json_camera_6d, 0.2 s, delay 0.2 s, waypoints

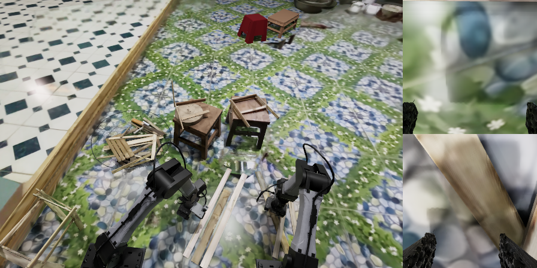R 391 435 1080, -3 66 75, 91 33 -25, 54. L -69 412 1057, -4 64 77, -47 66 -58, 89. Camera 843, 3 -65 -76
{"right": {"position": [0.391, 0.435, 1.080], "rotation": [0.413, -0.676, 0.611, 0.910, 0.331, -0.248], "gripper": 0.054}, "left": {"position": [-0.069, 0.412, 1.057], "rotation": [0.882, 0.382, -0.277, -0.470, 0.665, -0.581], "gripper": 0.089}}

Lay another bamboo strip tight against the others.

{"right": {"position": [0.435, 0.425, 1.079], "rotation": [0.404, -0.678, 0.614, 0.914, 0.324, -0.244], "gripper": 0.054}, "left": {"position": [-0.070, 0.411, 1.057], "rotation": [0.880, 0.383, -0.282, -0.474, 0.660, -0.583], "gripper": 0.089}}
